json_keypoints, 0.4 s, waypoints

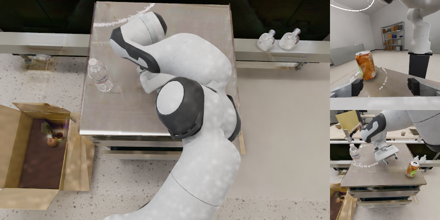R 494 -71 95, -78 -52 -34, -52 85 -11, 78. Camera 146 -36 901, 31 0 -95, 1 -100 0
{"arm": {"points": [587.8, -8.6, 135.5, 519.0, -112.7, 100.4, 468.2, -29.6, 90.1]}}

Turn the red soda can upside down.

{"arm": {"points": [539.4, -30.0, 87.9, 514.1, -157.0, 83.0, 432.5, -102.8, 80.9]}}
